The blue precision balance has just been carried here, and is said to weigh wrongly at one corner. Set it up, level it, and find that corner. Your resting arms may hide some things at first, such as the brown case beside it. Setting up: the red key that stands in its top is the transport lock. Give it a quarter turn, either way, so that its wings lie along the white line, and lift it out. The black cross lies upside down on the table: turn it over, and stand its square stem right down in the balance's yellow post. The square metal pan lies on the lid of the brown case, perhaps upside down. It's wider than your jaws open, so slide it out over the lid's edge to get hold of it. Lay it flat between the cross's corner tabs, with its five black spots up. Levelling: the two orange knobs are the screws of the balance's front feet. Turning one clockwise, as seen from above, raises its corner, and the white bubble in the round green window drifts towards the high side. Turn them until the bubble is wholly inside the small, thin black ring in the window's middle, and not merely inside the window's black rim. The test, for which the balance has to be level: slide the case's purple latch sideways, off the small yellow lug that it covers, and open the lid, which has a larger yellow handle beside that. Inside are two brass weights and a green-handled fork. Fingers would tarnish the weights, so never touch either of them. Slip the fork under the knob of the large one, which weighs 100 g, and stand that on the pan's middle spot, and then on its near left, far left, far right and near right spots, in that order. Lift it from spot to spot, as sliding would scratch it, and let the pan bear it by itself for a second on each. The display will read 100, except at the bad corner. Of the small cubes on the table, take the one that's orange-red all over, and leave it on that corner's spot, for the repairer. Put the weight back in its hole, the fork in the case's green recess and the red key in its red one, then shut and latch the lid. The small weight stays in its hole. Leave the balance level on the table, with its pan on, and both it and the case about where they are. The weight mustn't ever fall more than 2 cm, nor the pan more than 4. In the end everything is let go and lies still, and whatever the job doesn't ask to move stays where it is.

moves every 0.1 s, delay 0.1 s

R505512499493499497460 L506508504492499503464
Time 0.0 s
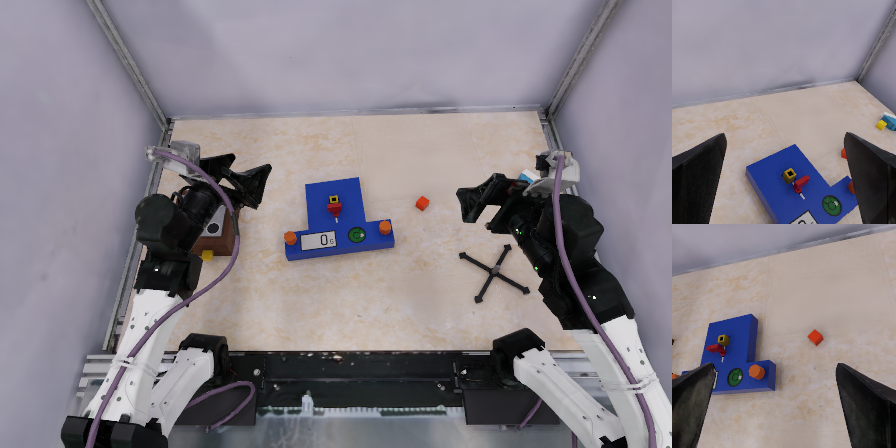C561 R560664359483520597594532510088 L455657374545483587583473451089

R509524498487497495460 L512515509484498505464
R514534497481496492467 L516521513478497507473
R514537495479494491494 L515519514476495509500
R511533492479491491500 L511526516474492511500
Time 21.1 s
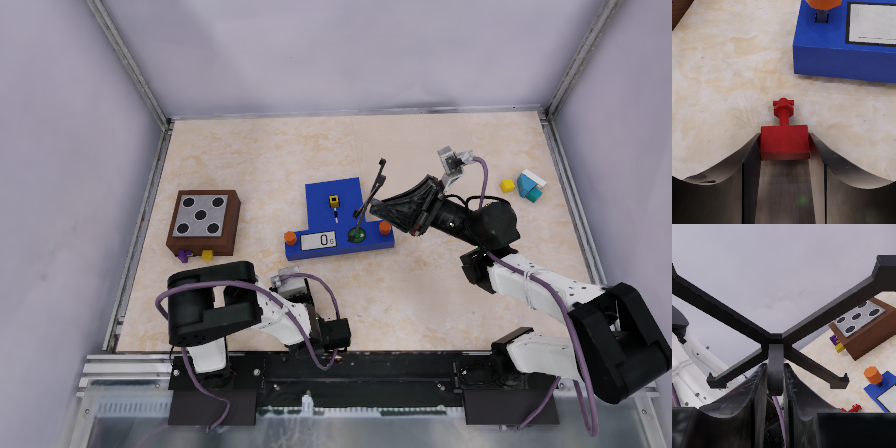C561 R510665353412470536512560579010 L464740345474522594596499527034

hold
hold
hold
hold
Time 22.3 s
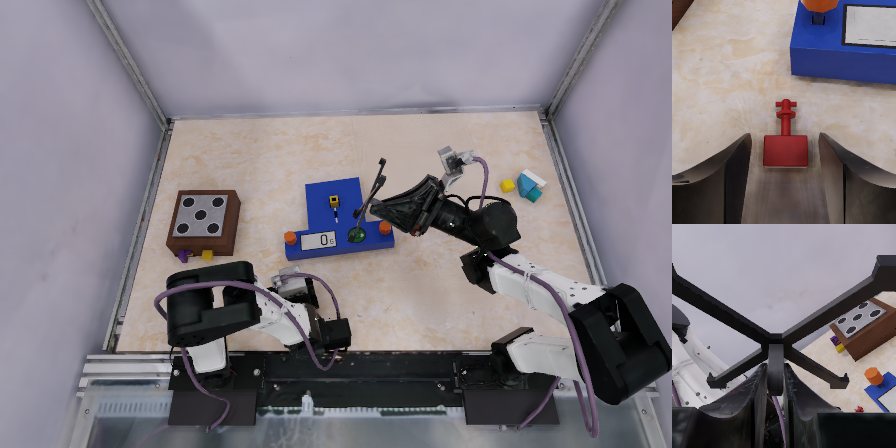C561 R510665353412469536512559580010 L464740346475521594596499526050

hold
hold
L499498499
L499495499
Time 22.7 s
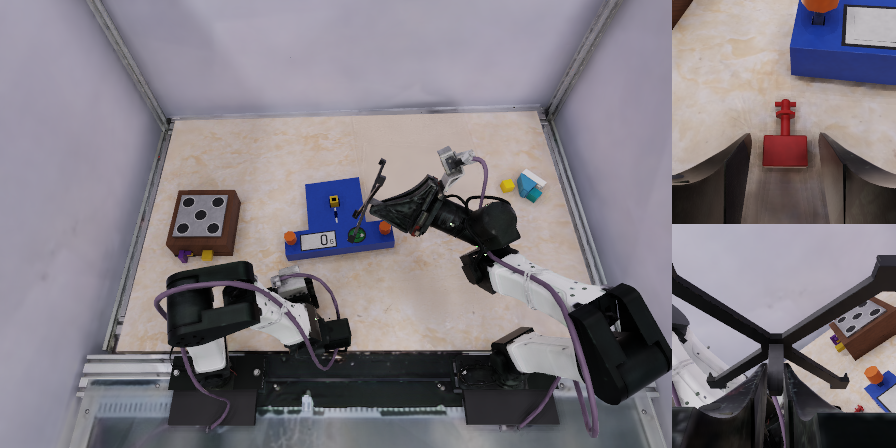C561 R510665353412470536512560579010 L464740346475521594596498526050

L500485496
L502475494
L506462492498500498500
L508454491496500496500
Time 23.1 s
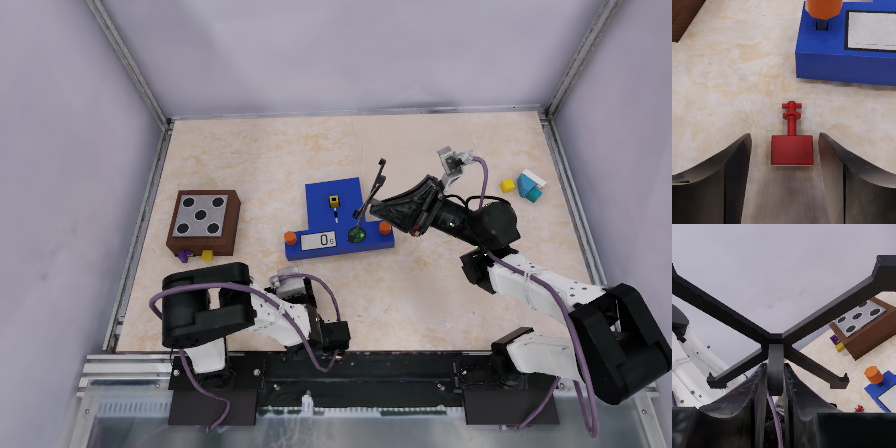C561 R510665353412470536512560579010 L464736344475521595597499526050

L507447491490501494500
L506445491484503492500
L506443492479505491500
L508444493476508491500
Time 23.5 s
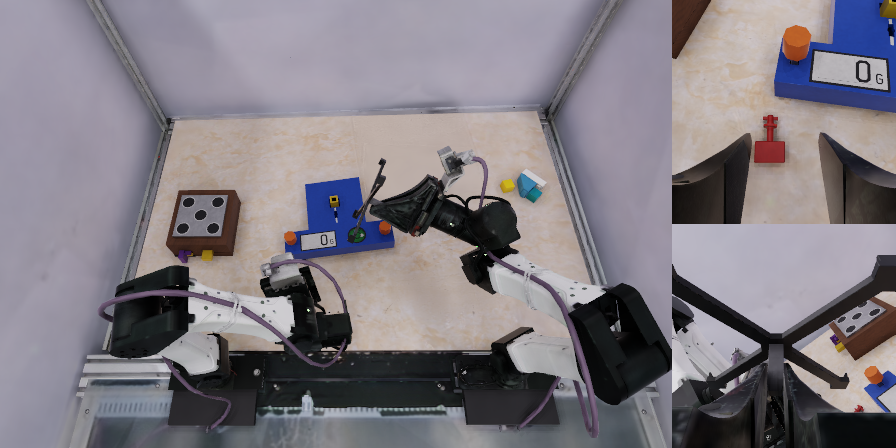C561 R510665353412470536512560579010 L468719343480528594596487524050

L509449495475511493500
L510455496476514493500
L511461496477518492500
L514463497478520489500
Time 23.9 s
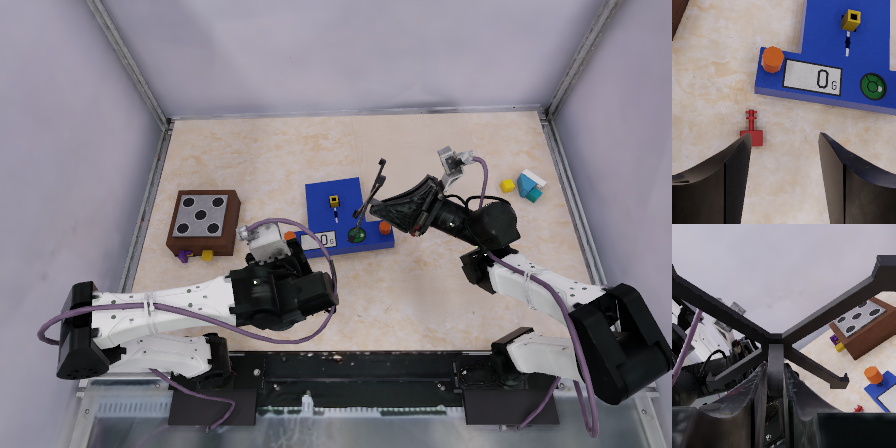C561 R510665353412470536512560579010 L469700343491546588595477522050

L517464497480521486500
L523463498482523482500
L527465499485524480500
L530465500487525478500
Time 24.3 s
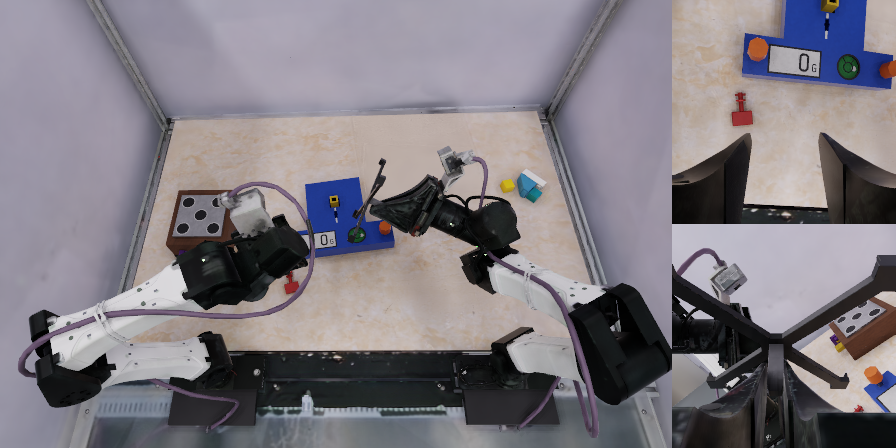C561 R510665353412470536512560579010 L468690343506562578594469517050

L533463501489526476500
L536461501491527475500
L537460502493527474500
L538460502495528473500
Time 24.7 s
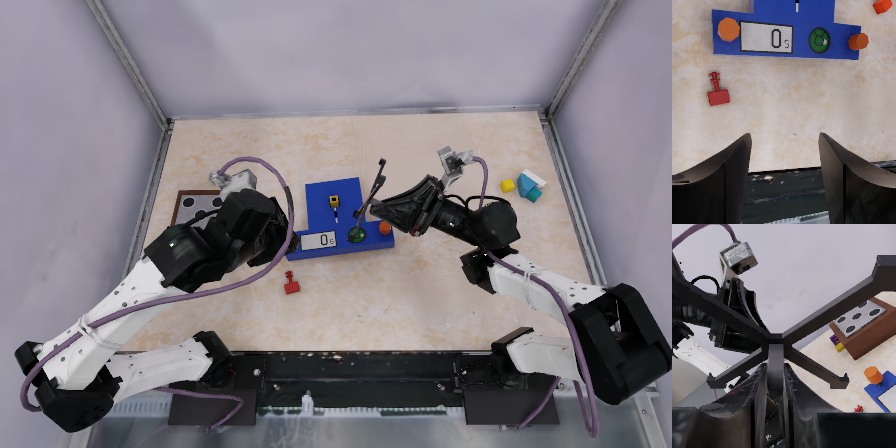C561 R510665353412470536512560579010 L470684344526570566589456511050

L539461504495529473500
L539461504497530472500
L540459505498530471500
L540459504500531470500
